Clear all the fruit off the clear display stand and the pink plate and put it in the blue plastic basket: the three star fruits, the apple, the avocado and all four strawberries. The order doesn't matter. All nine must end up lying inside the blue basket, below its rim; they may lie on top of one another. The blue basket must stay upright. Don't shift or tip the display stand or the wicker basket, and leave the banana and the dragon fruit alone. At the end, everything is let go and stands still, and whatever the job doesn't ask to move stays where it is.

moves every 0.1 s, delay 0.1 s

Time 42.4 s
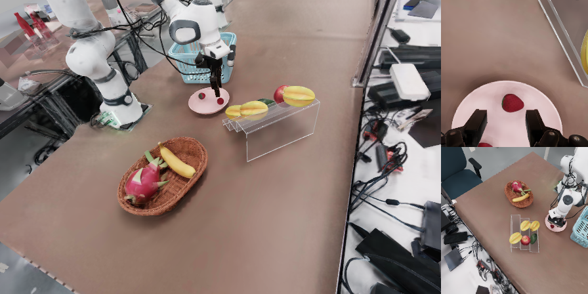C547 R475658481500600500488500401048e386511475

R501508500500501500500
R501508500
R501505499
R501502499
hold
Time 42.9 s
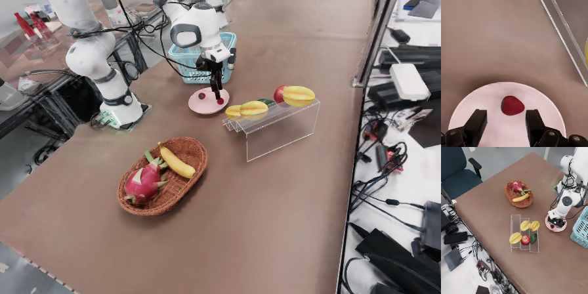C547 R475661481500600500487500401048e389512475

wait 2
R499503498500503500506
R498506497500505500506
R497508496500506500505
R498507497500505500500
R499506499500504500500
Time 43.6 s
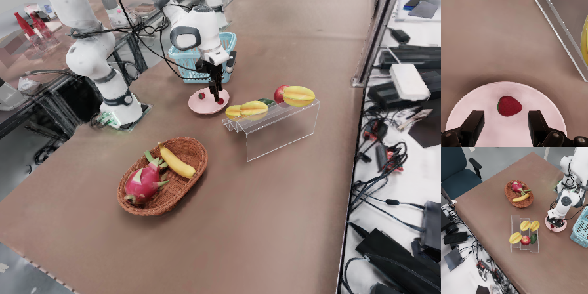C547 R474663479500600500479500402054e390512475

R500507500500505500500
R500508500500505500500
R501508500500505500500
R501508500500505500500
R501506500500503500500
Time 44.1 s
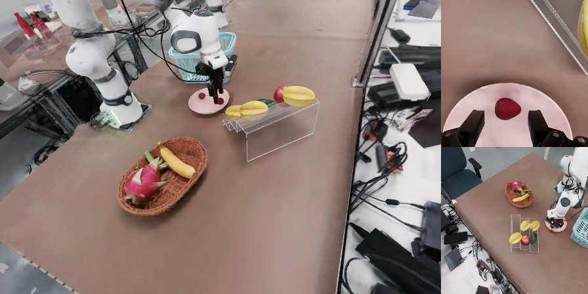C547 R474667479500600501470501405054e392513474

R501506500
R501506500
R500508500
R500509500
R501508499
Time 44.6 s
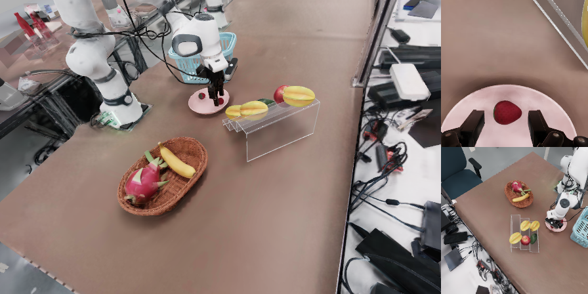C547 R474670479500600501469501405054e395515474

R501507500
R501508500
R501505500
R501502500
hold
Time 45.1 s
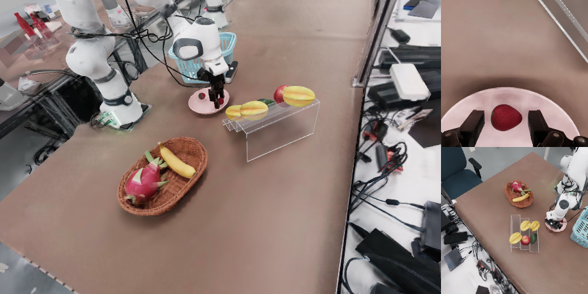C547 R474673479500600501469501405054e398516474

hold
hold
hold
R500500500500500500460
R500499500500500500460
R500499500500500500460
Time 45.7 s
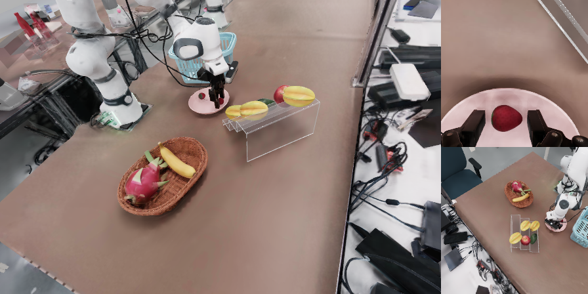C547 R474673479500600501469501405046e398516474

R500499500500500500460
R500500500500500500461
R500501500500500500463
R500501500500500500464
R499501500500500500465
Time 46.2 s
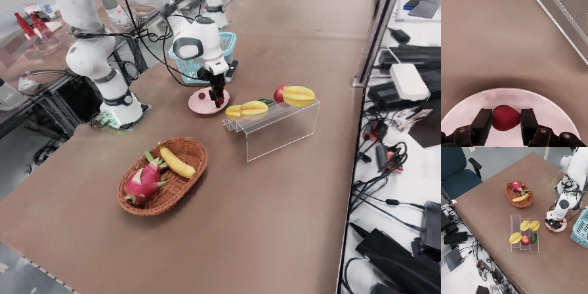C547 R474672479500600501469501405035e394514474

R499485500500499500465
R499469501500497500490
R498448504500491499490
R496442508500487498490
R493444513500485498490
R491446518500483498490
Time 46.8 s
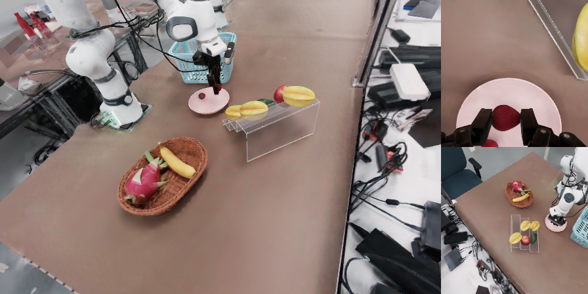C547 R473649482503600500487500401035e377509476

R489451526500482498490
R487455530501482498490
R485466532501483499490
R486472532501484499490
R487480531501485498490
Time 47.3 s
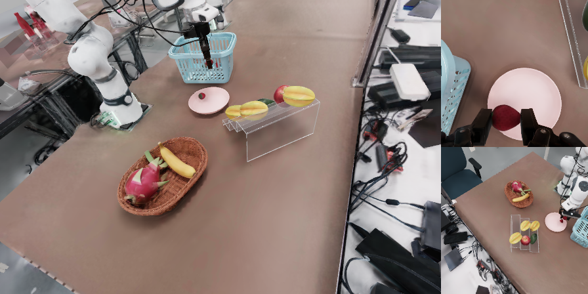C547 R467628497506600501519500402035e357507478

R487483531501486498490
R491491519501491499490
R491492521501491499490
R490492526501488499490
R491493522501492499490
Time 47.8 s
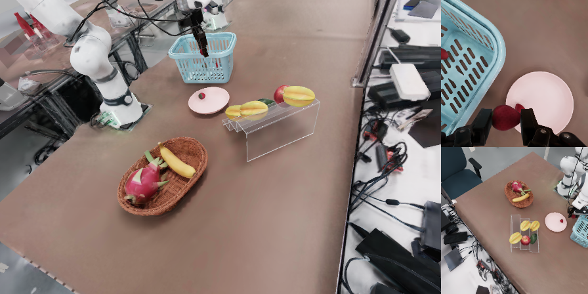C547 R462622510508600504540500409035e349508478

R491495521501492499490
R491497523501488499490
R487497536502486498490
R487498535501486498490
R489504531501486498490
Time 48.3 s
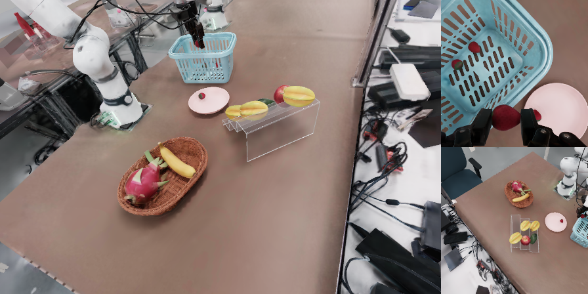C547 R456620524510599507559500419035e347508477

R490508532502487499490
R490513533502487499490
R492516530502487499490
R493520529502487499490
R494522527502487499490
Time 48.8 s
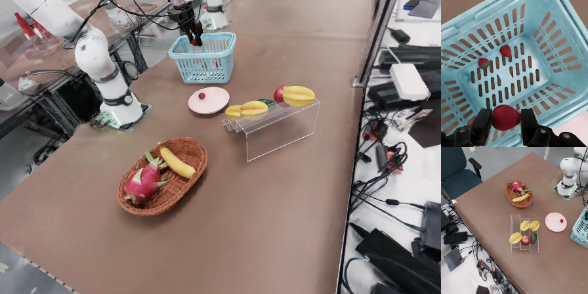C547 R451627540509599511577500436035e352508478

R496525524502488499490
R496527523502488499490
R497529520502488499490
R498530519502488499490
R500531517502489499490
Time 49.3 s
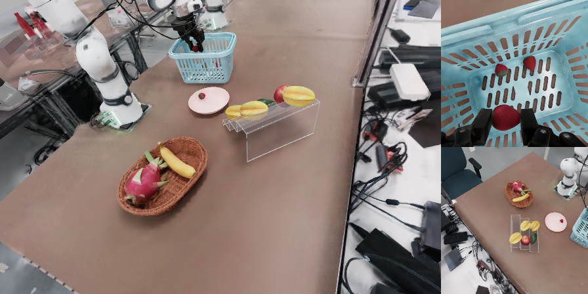C547 R448641551508599515589500455035e364508483

R500532516502490499490
R501532515502490499490
R501532514502490500490
R502530511502492500490
R503525509502494500490
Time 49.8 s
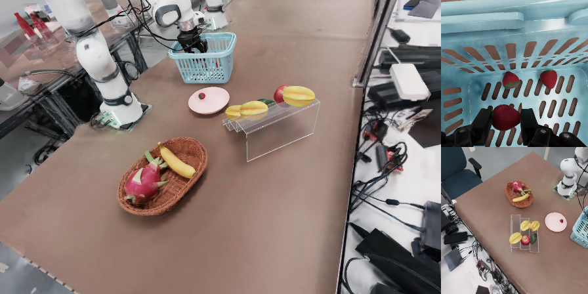C547 R448658557505598519596501472035e379510490

R502519507501495499490
R501509505
R501508504
R501509503501499500490
R502512504
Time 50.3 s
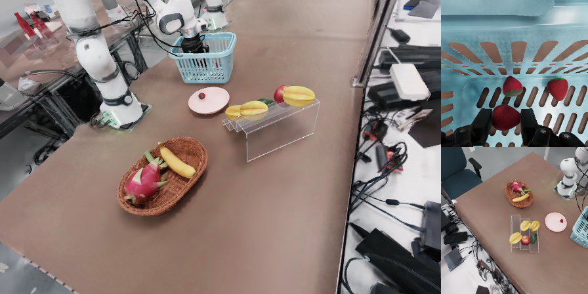C547 R448665559505598520597500477035e387513494

R503510504
R502506503500499500490
R501505503
R501507502
R502508503501499499490
